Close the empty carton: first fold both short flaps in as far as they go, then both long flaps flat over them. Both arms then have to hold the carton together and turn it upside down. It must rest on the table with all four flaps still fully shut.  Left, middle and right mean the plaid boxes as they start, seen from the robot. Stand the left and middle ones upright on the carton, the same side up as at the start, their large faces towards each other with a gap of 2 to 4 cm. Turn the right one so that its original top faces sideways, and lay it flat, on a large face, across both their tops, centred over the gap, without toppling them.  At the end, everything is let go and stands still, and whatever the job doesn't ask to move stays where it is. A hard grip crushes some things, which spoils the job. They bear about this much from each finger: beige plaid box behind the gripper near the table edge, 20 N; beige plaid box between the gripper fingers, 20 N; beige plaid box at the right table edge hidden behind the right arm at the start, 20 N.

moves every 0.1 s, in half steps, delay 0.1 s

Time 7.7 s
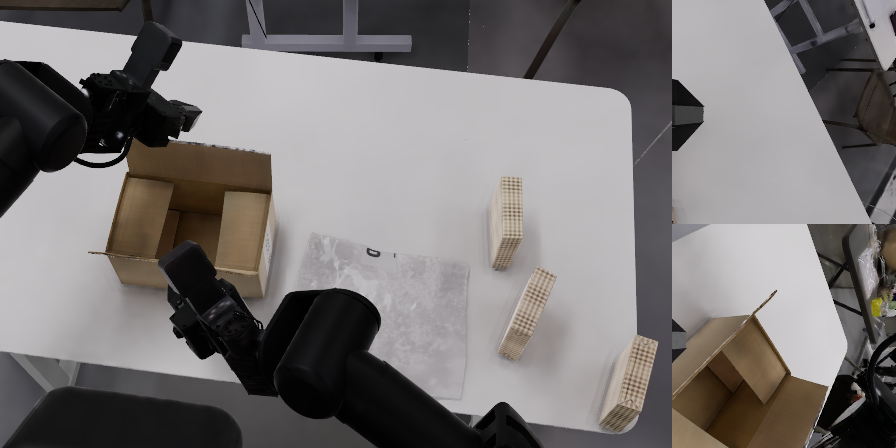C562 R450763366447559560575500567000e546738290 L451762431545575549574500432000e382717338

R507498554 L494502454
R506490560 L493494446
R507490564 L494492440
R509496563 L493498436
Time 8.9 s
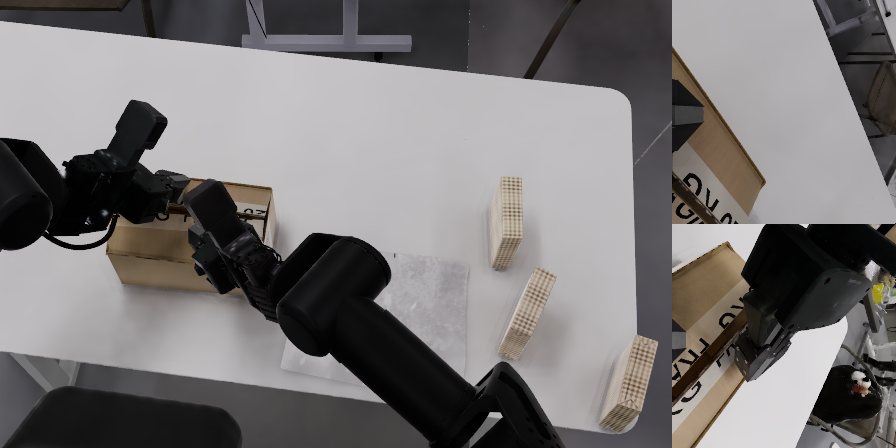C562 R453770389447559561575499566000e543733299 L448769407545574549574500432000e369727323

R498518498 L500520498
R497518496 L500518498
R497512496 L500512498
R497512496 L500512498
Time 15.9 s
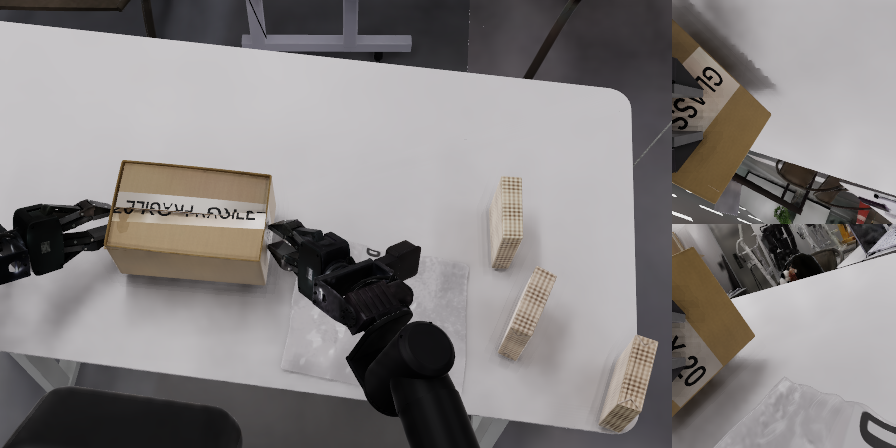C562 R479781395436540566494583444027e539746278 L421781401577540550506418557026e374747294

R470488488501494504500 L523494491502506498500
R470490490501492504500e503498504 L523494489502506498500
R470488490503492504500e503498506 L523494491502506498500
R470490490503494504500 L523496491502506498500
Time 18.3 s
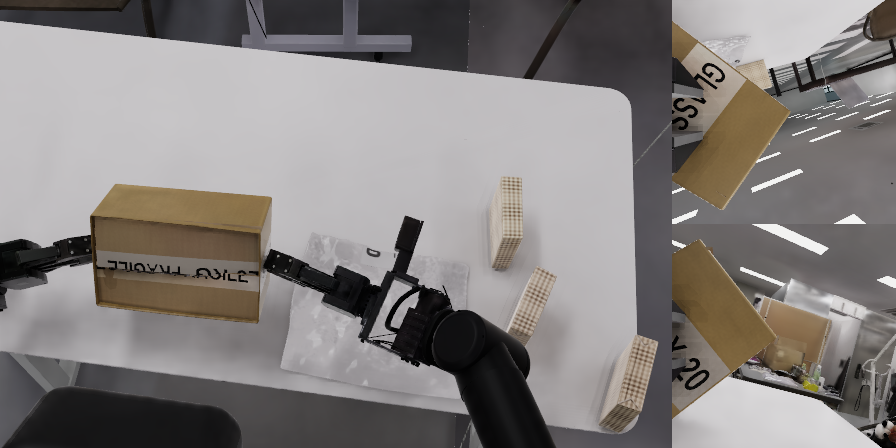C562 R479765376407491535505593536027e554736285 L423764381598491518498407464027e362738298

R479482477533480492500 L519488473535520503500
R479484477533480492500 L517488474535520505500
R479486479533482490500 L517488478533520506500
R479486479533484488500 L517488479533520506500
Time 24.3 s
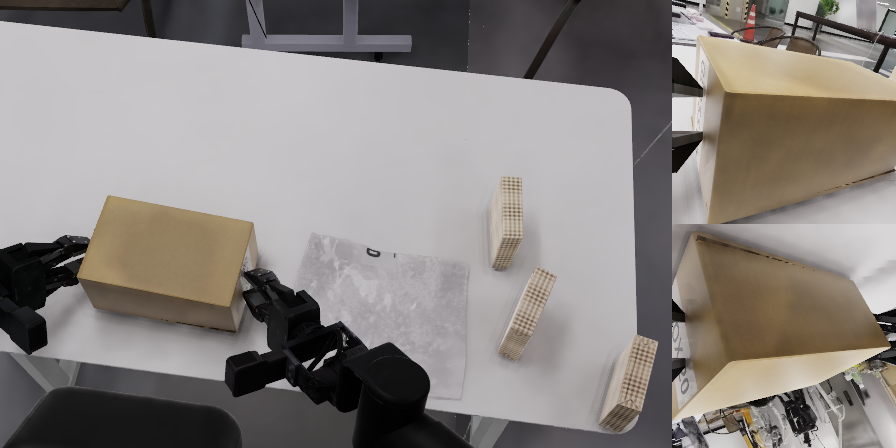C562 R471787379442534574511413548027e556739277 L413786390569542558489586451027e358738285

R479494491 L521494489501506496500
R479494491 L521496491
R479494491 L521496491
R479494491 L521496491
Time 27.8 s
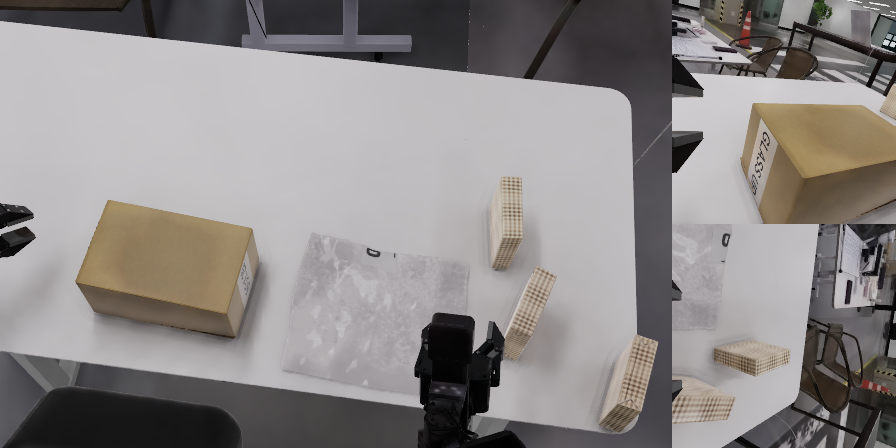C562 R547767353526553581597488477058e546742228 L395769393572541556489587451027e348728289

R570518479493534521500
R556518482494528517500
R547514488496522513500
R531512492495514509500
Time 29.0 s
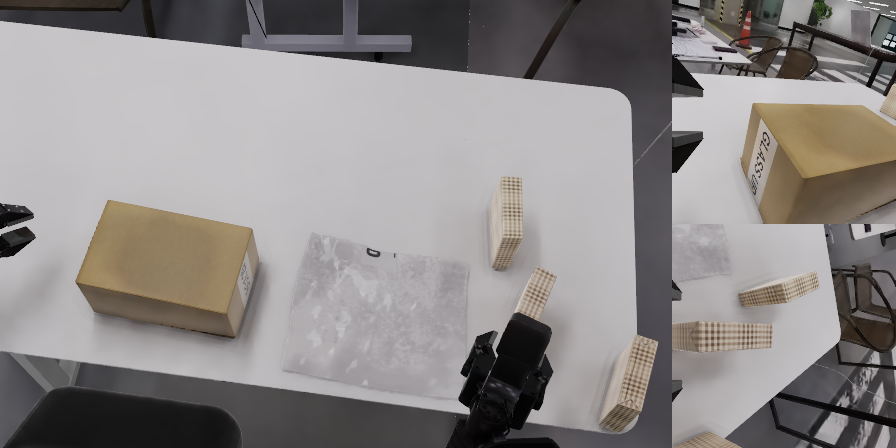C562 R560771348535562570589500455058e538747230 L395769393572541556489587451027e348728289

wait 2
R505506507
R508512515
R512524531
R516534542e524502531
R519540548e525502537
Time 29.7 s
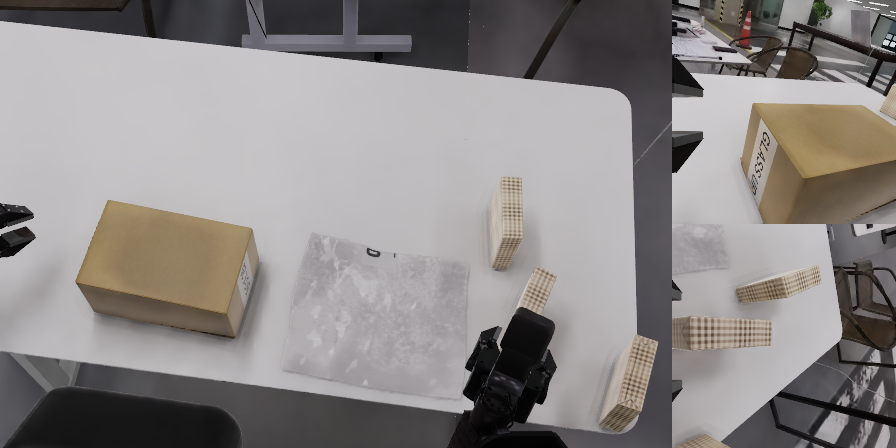C562 R563776353536562570589500454058e540747234 L395769393572541556489587451027e348728289

R517540550
R514532541500500500495
R510522531502500500495
R504512518502500500490
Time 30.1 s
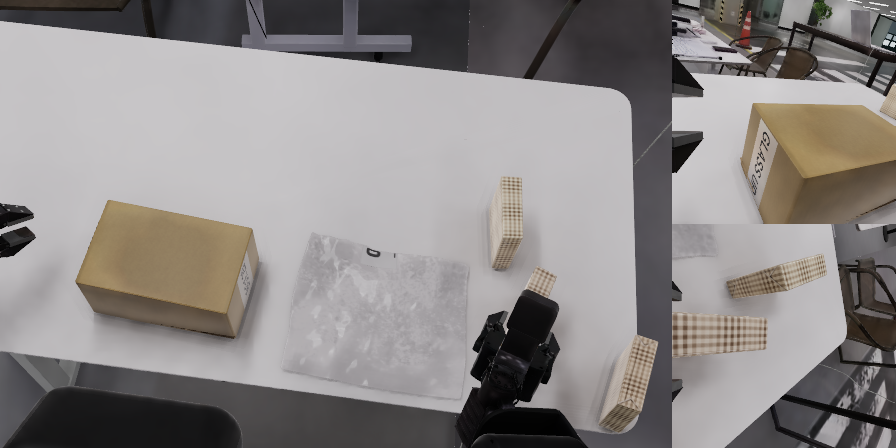C562 R566783361536561570589500454055e543748240 L395769393572541556489587451027e348728289

R499504508500498500490
R499500504500498500490
R499500504500500500490
R498500502500500500490
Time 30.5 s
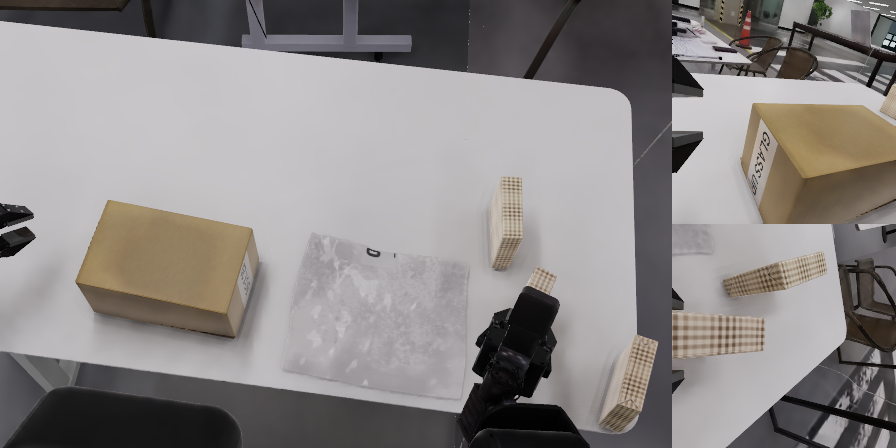C562 R567784362536561570589500454042e543748241 L395769393572541556489587451027e348728289

R498500502500500500490e508496501
R498500502500500500490
R500502502500500500490
R500502502500500500490
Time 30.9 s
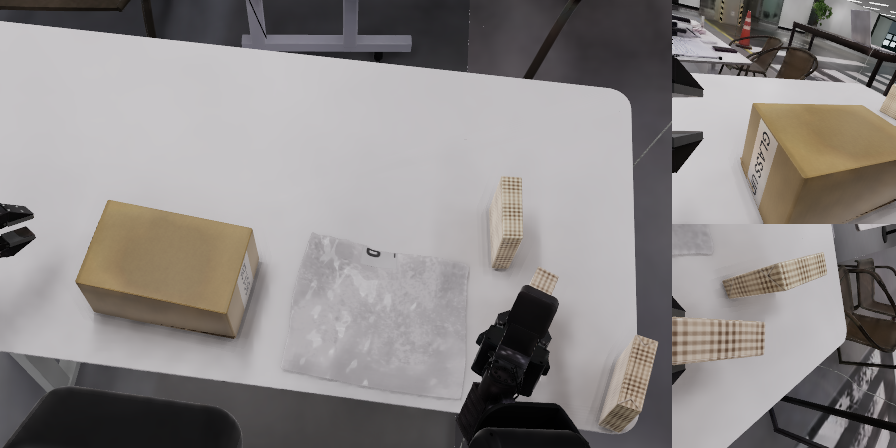C562 R566783362536561570589500454029e544747241 L395769393572541556489587451027e348728289

R500502502500500500490
R500492500500500500492
R500482500500500500494
R500452502500500500495
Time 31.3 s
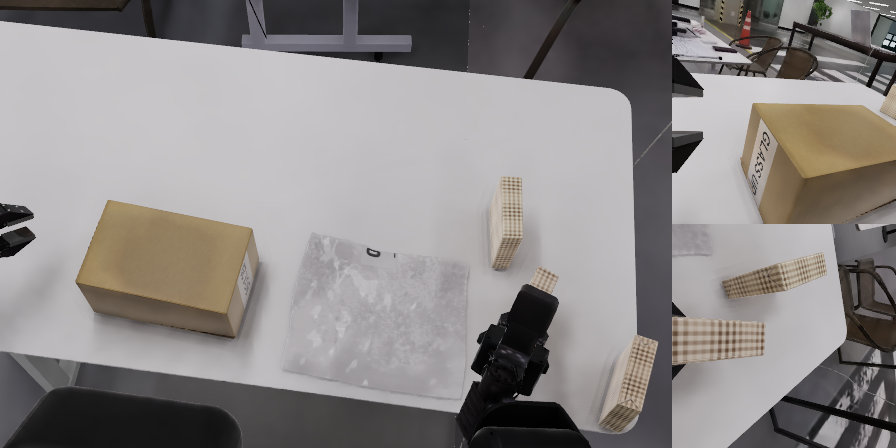C562 R566783362536562570589500454023e544747242 L395769393572541556489587451027e348728289

R502428502502500500495
R505444505504500499495
R504478503502500500505
hold
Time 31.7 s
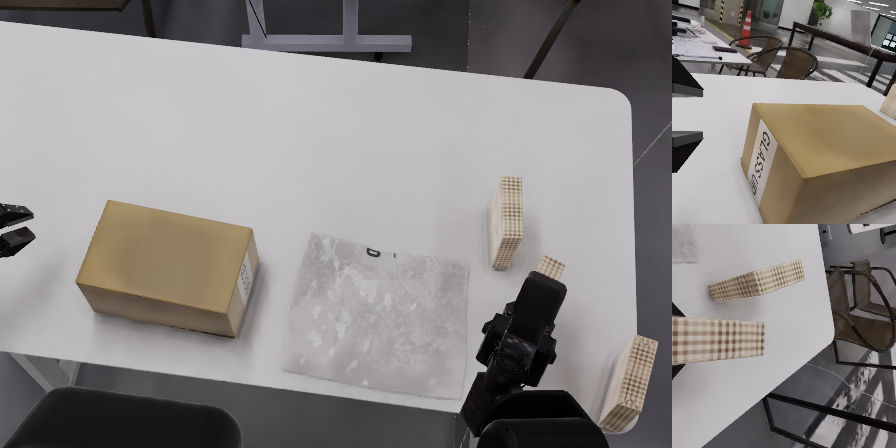C562 R566774362536562570589500455023e545747243 L395769393572541556489587451027e348728289

hold
hold
R491496505502496500500
R483492506502490500500
R461488511500478500500
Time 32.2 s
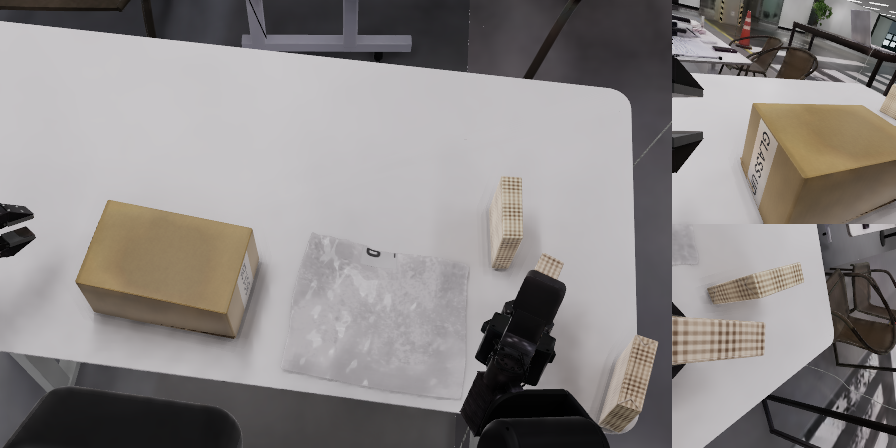C562 R565773363534561572590500457023e547747243 L395769393572541556489587451027e348728289

R445484513500470500500
R426476520500460500500
R416472521500454498500
R414468524502452498500
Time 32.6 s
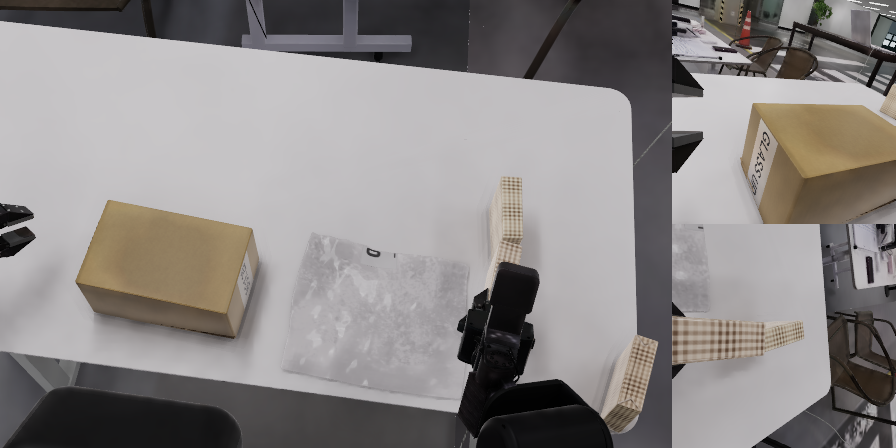C562 R551769367513562578599500483023e553743245 L395769393572541556489587451027e348728289

R414470524500452498500
R414472524500452498500
R415470526502452500500
R416472523500452498500
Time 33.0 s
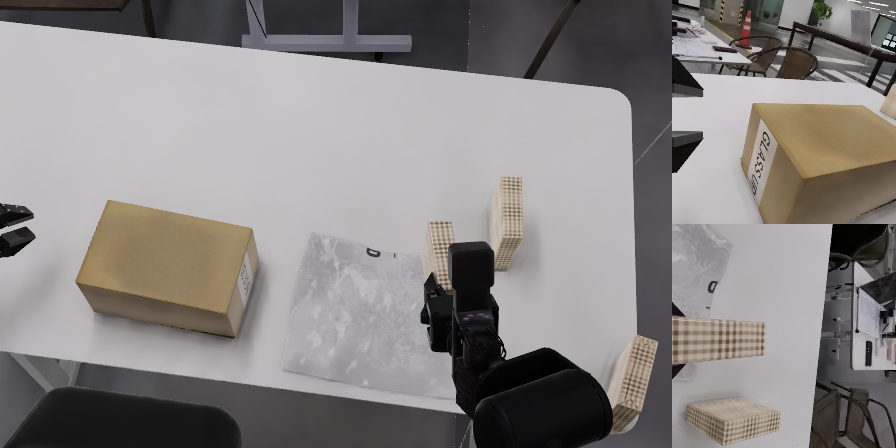C562 R532764371485561578598501518023e562737253 L395769393572541556489587451027e348728289

R418472523500452498500
R417470525502452498500
R419472525502454498500
R416472523502452498500
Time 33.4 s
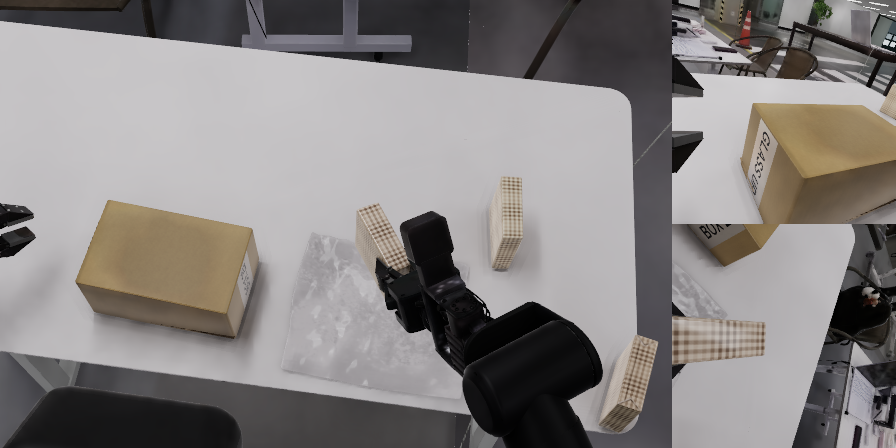C562 R515758375460561568586501550023e568731265 L395769393572541556489587451027e348728289

R416470523502452498500
R419472525500454498500
R417472525500454500500
R415474526502458500500
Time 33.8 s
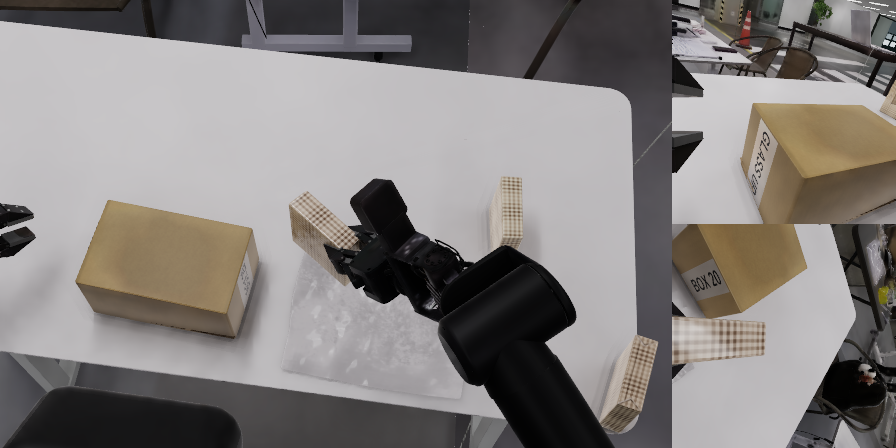C562 R497753379439561550564501577023e568725280 L395769393572541556489587451027e348728289

R414480524502460498500
R410486522502464500500
R410490522500468500500
R410500520500472500500
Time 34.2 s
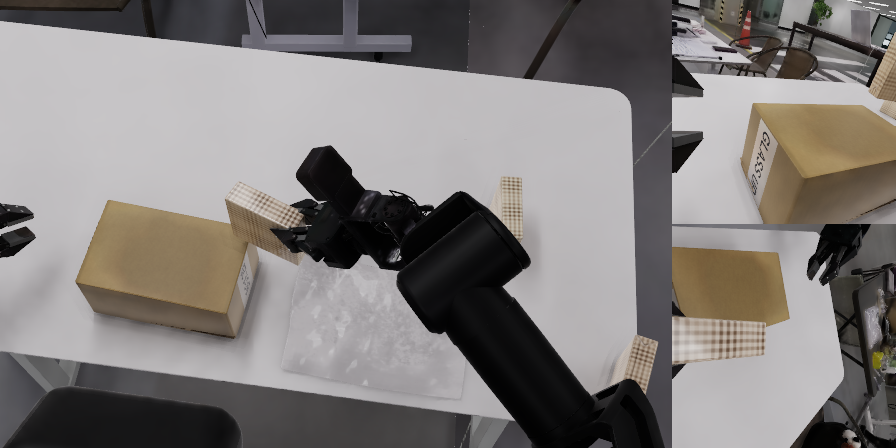C562 R479750383428561533542500591023e562722295 L395769393572541556489587451027e348728289

R408502522502476498500
R408508518500478498500
R406506519500478500500
R425512516500482500500
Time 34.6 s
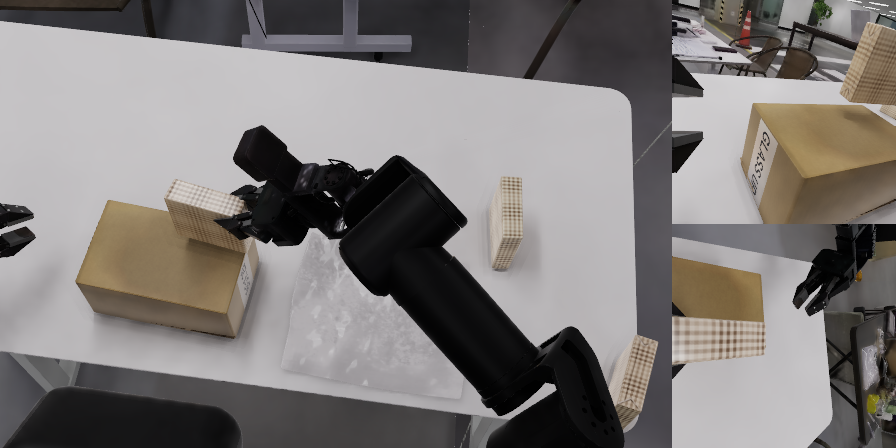C562 R461751387424561521526499596023e551720306 L395769393572541556489587451027e348728289

R443516512500488500500
R473522506498494498500
R488524502
R500518502
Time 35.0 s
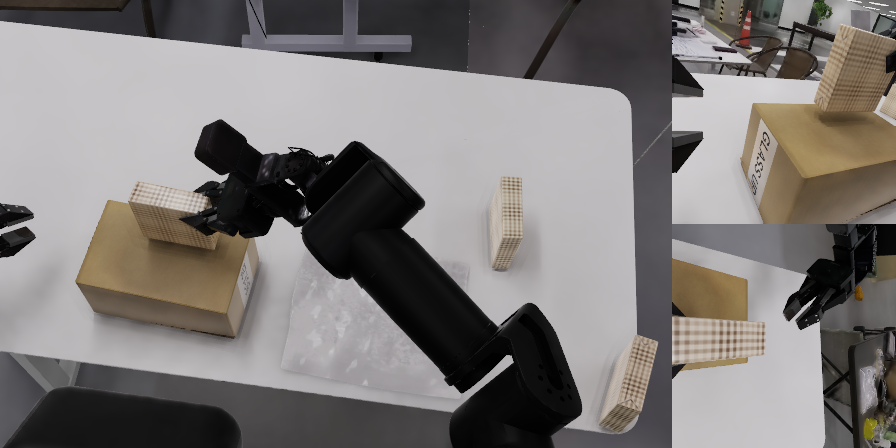C562 R453754389423562517521500598023e544720311 L395769393572541556489587451027e348728289

R500512498
R500508498
R500506498
hold
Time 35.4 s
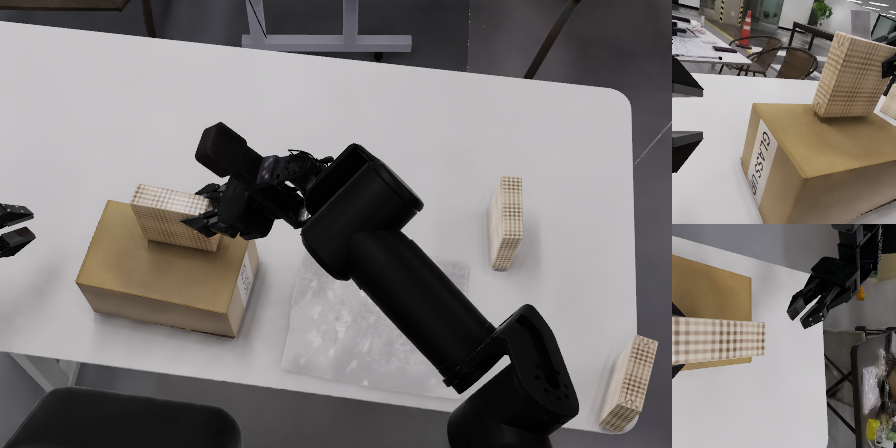C562 R453755389423562516521500598023e543720311 L395769393572541556489587451027e348728289

hold
hold
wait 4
R500506500
R500512500
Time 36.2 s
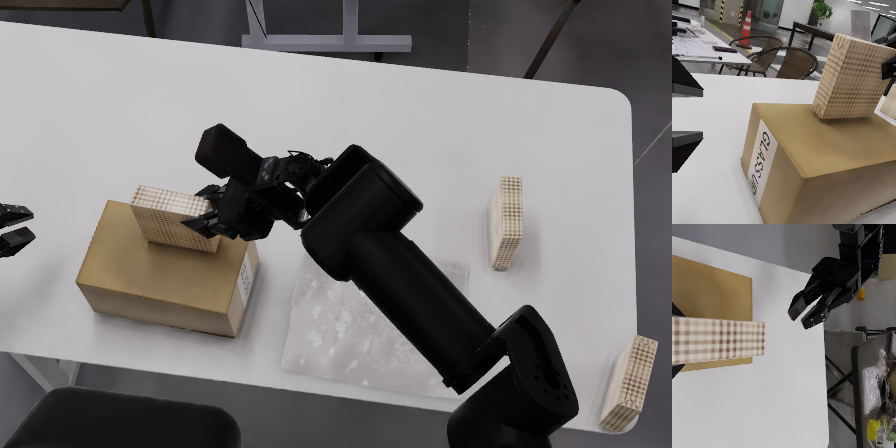C562 R453756389423562516521500598023e543720311 L395769393572541556489587451027e348728289

R500514500
R500508500
R502506500
R502506498500500500530
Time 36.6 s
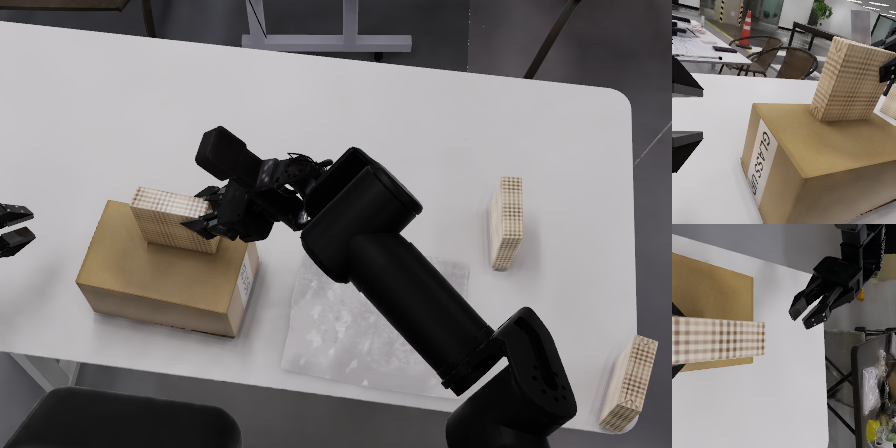C562 R453757389423561516520500598023e543721310 L395769393572541556489587451027e348728289

R502506498500500500530
R502504500500500500521
R503498504500500500505
hold
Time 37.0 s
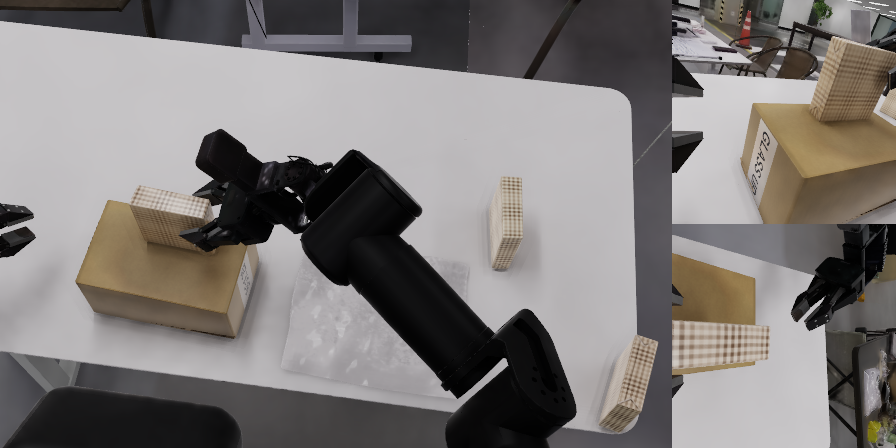C562 R453758389423562516520500598052e543721310 L395769393572541556489587451027e348728289

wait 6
R502498500
R506496499
R522484495
R533472492
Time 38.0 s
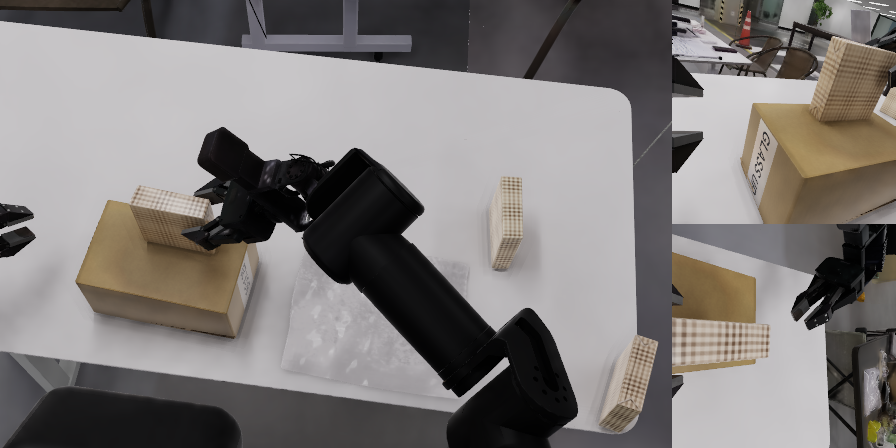C562 R455757388423562516520500598052e545720310 L395769393572541556489587451027e348728289

R553456491
R567446487
R587458490502514500500
R596474491502526500500
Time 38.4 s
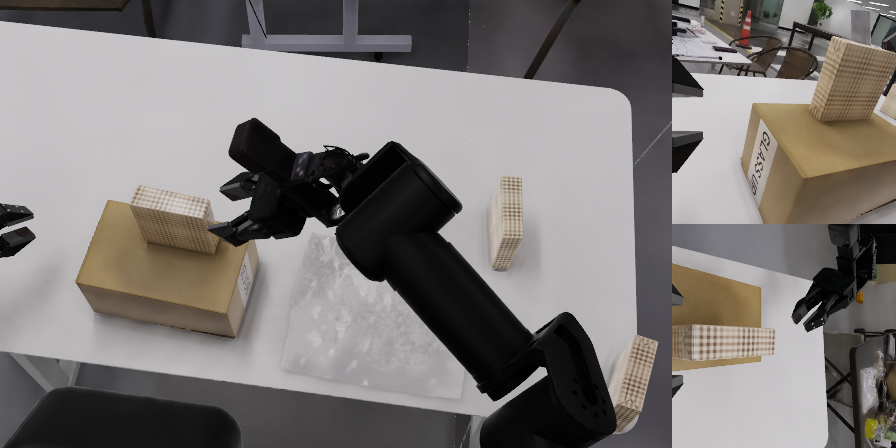C562 R468747386423561519524500597052e554719304 L395769393572541556489587451027e348728289

R606502490500538500500
R610516493500546500500
R614528491498548500500
R612526491498548502500
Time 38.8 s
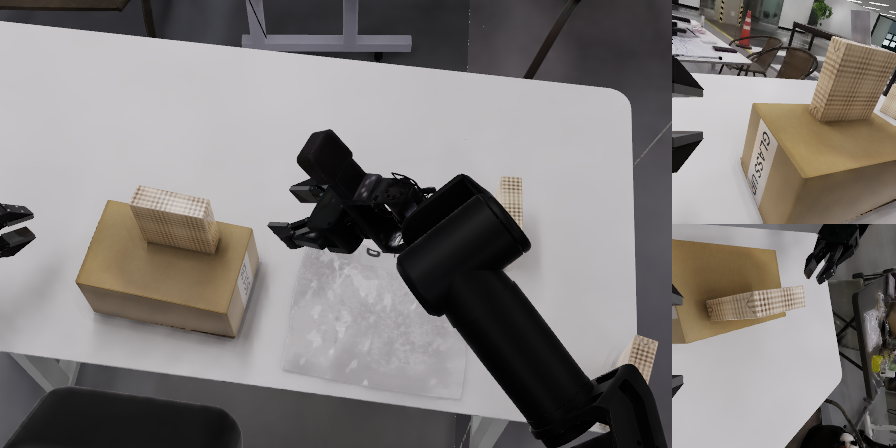C562 R490749386433561542552499585052e565721291 L395769393572541556489587451027e348728289

R614526491500548502505
R614526491500548500505
R614528491498548500505
R614526491498548500500
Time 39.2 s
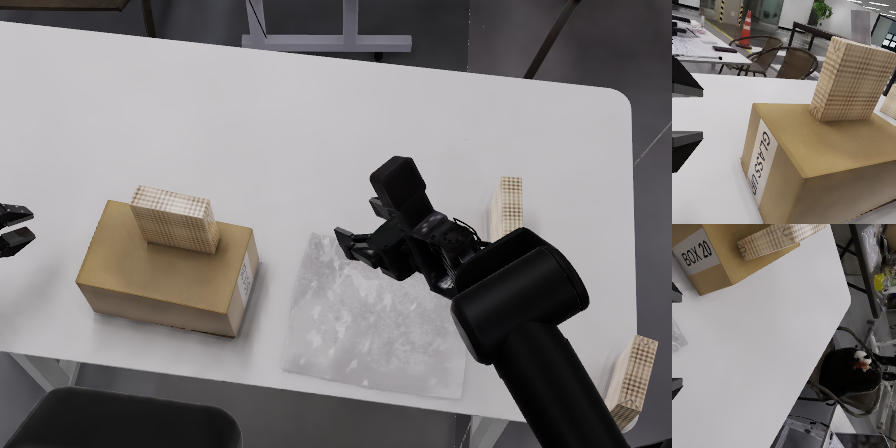C562 R513753385451561562578499562057e570726276 L395769393572541556489587451027e348728289

R616528490498550500500
R616526490498550500500e482536444
R612534489498548502500e473540449
R612538491500550502500
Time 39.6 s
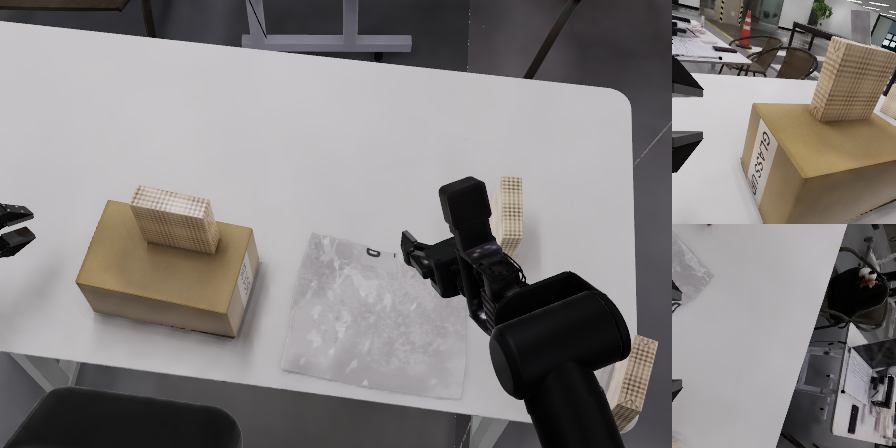C562 R537758384476561575595500531058e568732266 L395769393572541556489587451027e348728289

R606550490498546500500
R596554491498542502500
R580550491498534502500
R563544491498528500500
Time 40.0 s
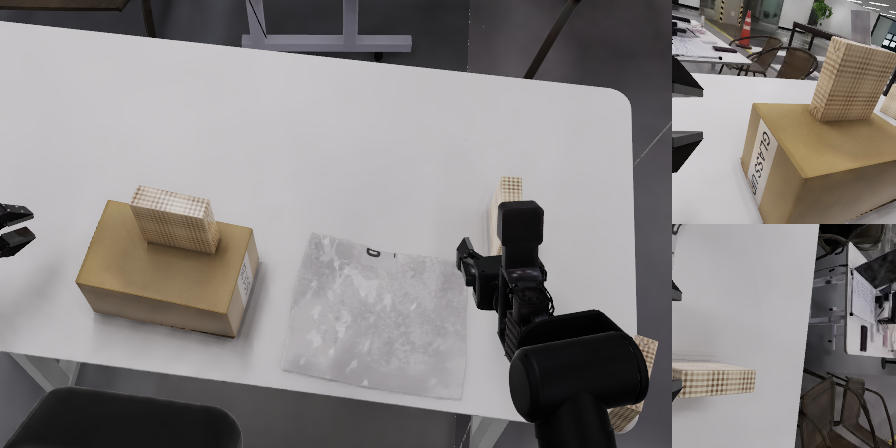C562 R556767383498561579600500502058e563737260 L395769393572541556489587451027e348728289

R542528494500518500500
R524518497500512500500
R514510498500506500500
R504504497
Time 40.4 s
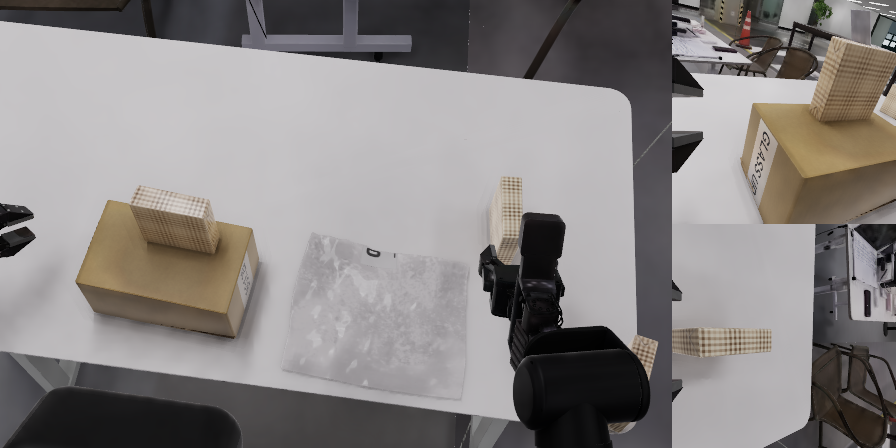C562 R562771383506561579600500492058e560739258 L395769393572541556489587451027e348728289

R502502498
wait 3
R501508506
R502514514
R503526534
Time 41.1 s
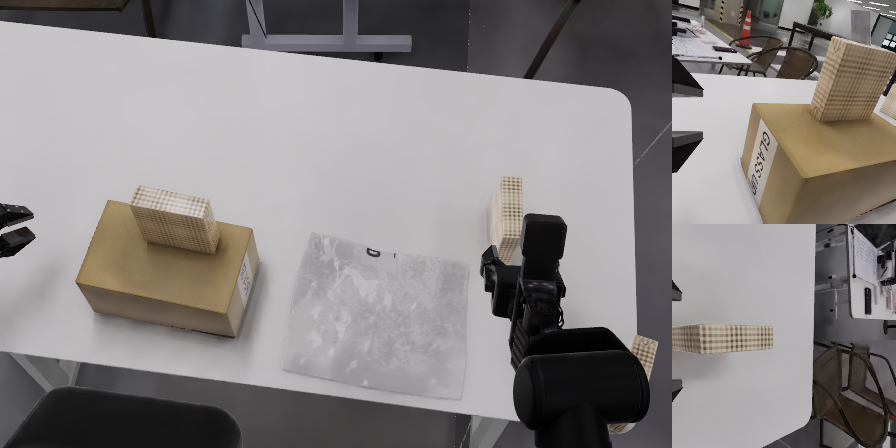C562 R563773384506561579600500492058e560740260 L395769393572541556489587451027e348728289

R502534548
R503540554
R503540554
R502532544498500500495
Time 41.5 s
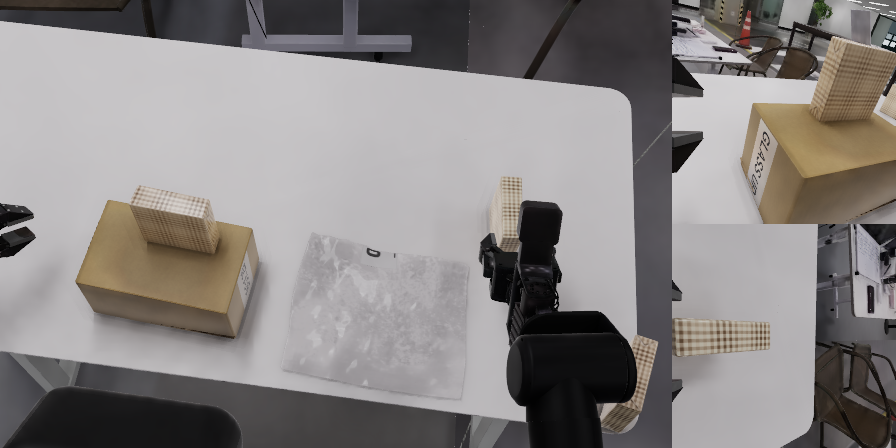C562 R564780394506561579600500492058e558740267 L395769393572541556489587451027e348728289

R499524534498500500495
R499510520500500500490
R499504508500500500490
R500500502500500500490
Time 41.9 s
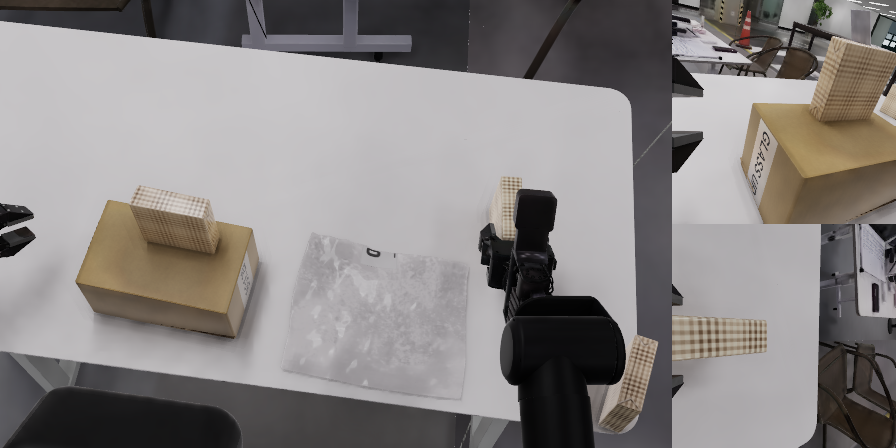C562 R564784398507562578600500492047e557739272 L395769393572541556489587451027e348728289

R498500502500498500490
R498500502500498500490
R500500502500500500490
R502500502500500500490
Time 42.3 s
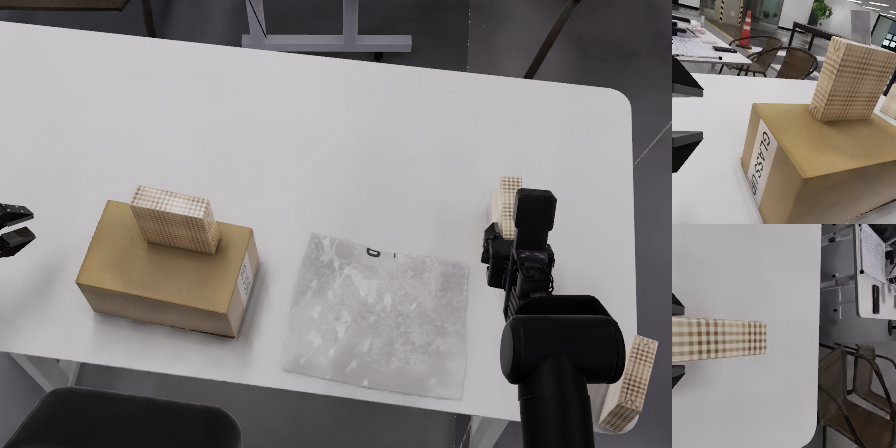C562 R564784398506562578600500493034e557739272 L395769393572541556489587451027e348728289

R500500502500500500490
R500500502500500500490
R498502502500500500490
R498492502500500500492
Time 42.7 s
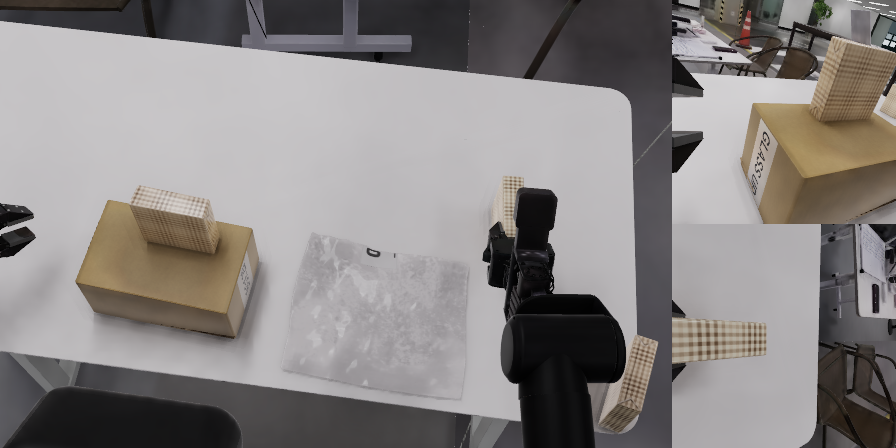C562 R564784398506562578600500492024e557739273 L395769393572541556489587451027e348728289

R498482500500500500495
R500452502
R503430504
R505446505
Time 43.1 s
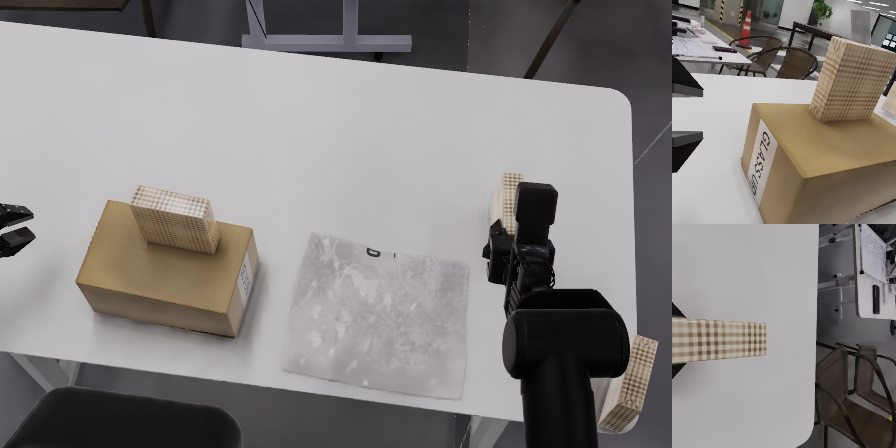C562 R564777398506562578600500492023e558738273 L395769393572541556489587451027e348728289

R503478504502500500506
hold
hold
hold
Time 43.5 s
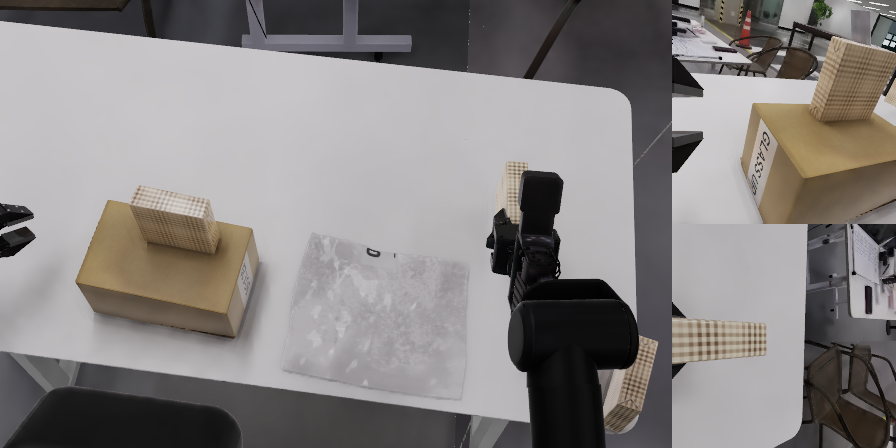C562 R564774398506562578600500492023e559738273 L395769393572541556489587451027e348728289

R491494495500496500500
R481492492500490500500
R455488480500478500500
R433484471500468500500
R414478461500458500500
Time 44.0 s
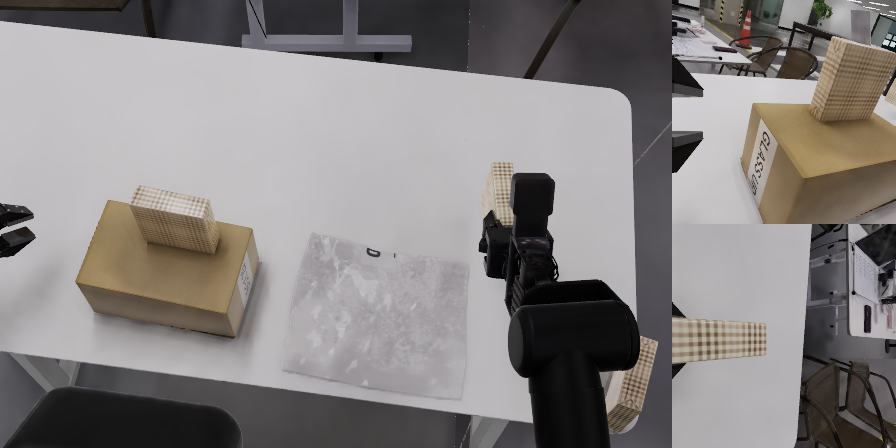C562 R556771395495561579600500507023e562736271 L395769393572541556489587451027e348728289

R403476456500454500500
R399474455500452498500
R397472455500450498500
R399470455500450500500
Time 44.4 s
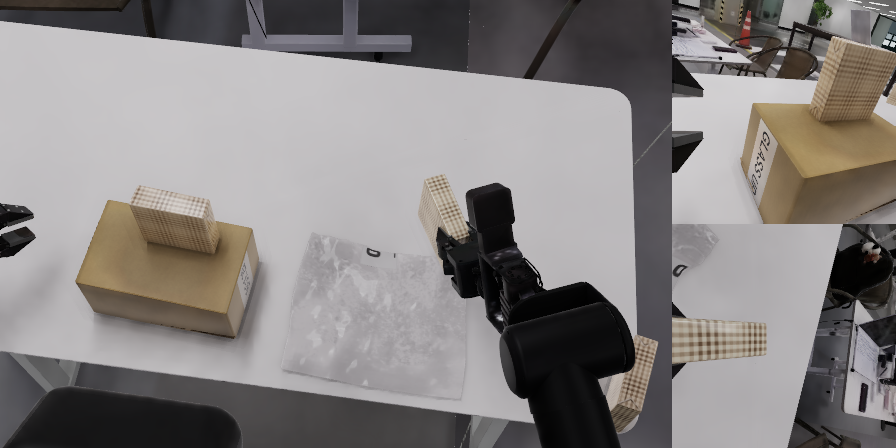C562 R535766386468562572592501540023e569731267 L395769393572541556489587451027e348728289

R401470457502452500500
R401470457502452498500
R399470457500452498500
R400468459502452498500
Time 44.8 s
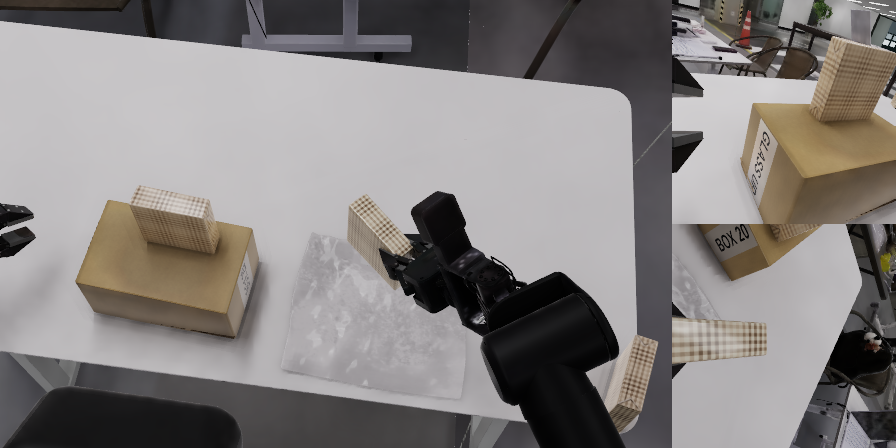C562 R515760377445562557572501569023e573726269 L395769393572541556489587451027e348728289

R400468459502452500500
R399468457500452500500
R400468459502452500500
R399472469502458500500
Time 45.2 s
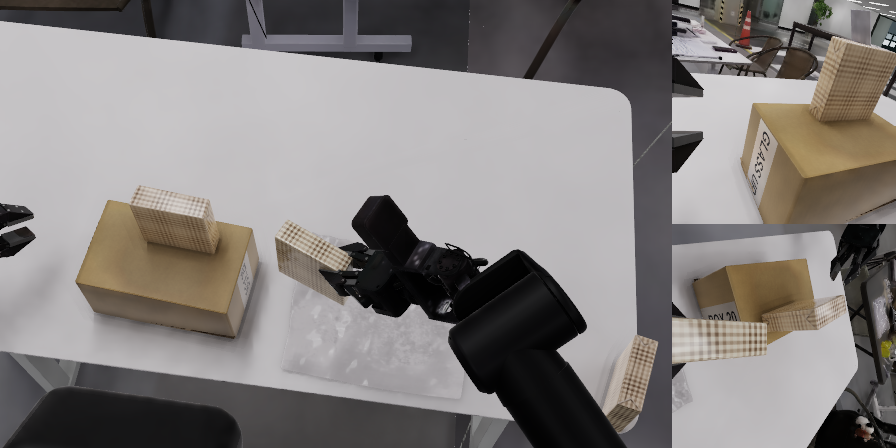C562 R494753368429561535544500590023e572723277 L395769393572541556489587451027e348728289

R400478477500464500500
R402482489500470500500
R405488499502476500500
R405496511502486500500e439520559
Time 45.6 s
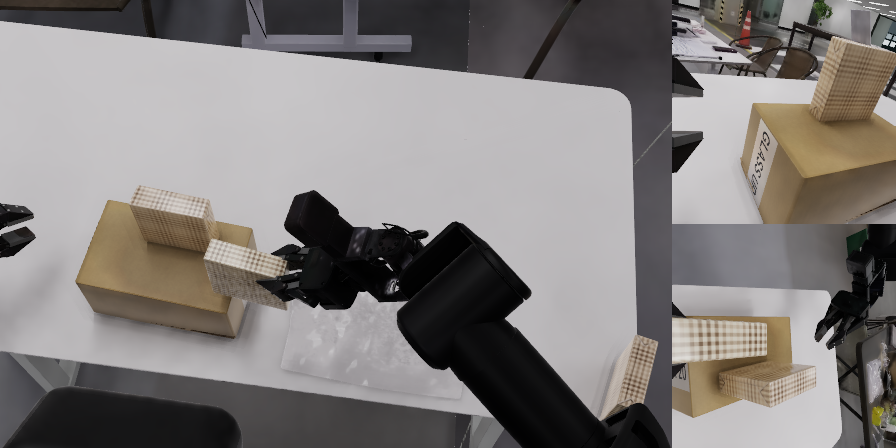C562 R475750365423561519524500597023e565724288 L395769393572541556489587451027e348728289

R406502519500492500500e433522557
R404504523
R407506531
R423510527
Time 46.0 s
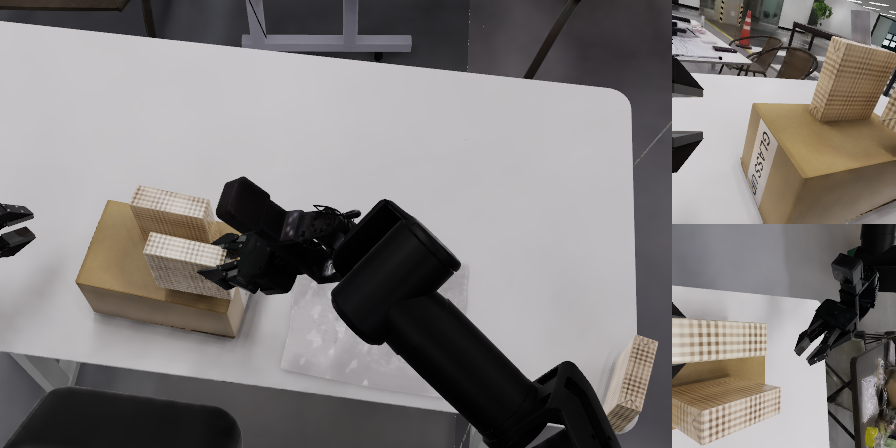C562 R456751370423562517521500598023e553727298 L395769393572541556489587451027e348728289

R440514522
R472520516
R489522508
R499518504
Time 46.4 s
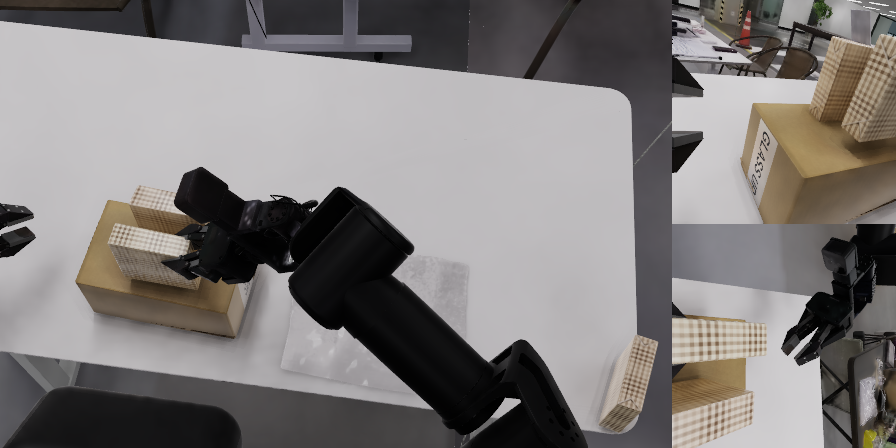C562 R449754374423561517521499598023e546728303 L395769393572541556489587451027e348728289

R498514500
R498506500
R498504500
hold
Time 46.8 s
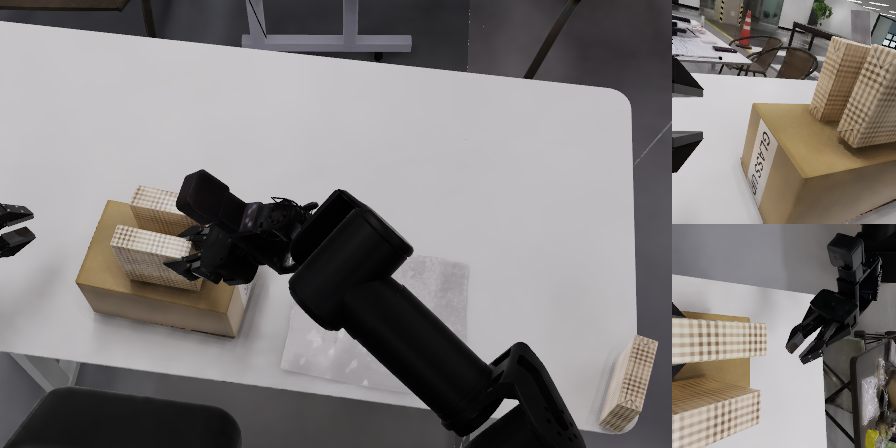C562 R449755374423562517521500598023e545728303 L395769393572541556489587451027e348728289

hold
R498508500
R496514501
R498514498
R498508498
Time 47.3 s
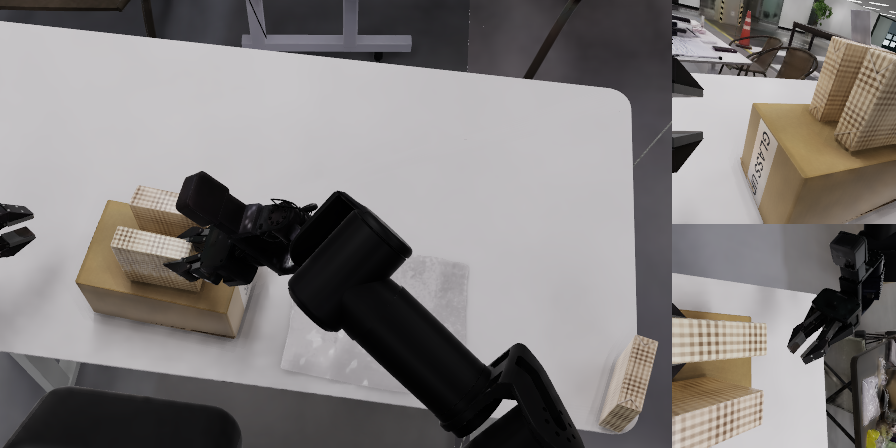C562 R449757374423561516521500598023e545729302 L395769393572541556489587451027e348728289

R500504500
R500504500500500500520
R500504500500500500520
R500504500500500500514
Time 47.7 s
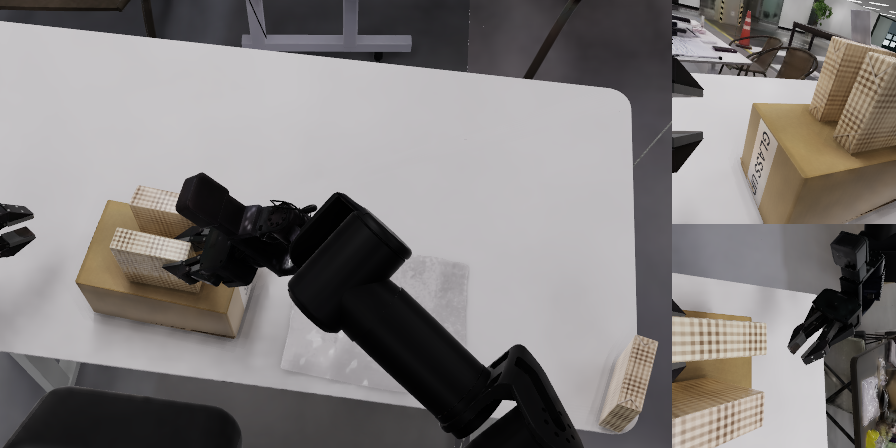C562 R449757374423561517521500598039e545729302 L395769393572541556489587451027e348728289

hold
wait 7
R502498500
R506496499
R520484495
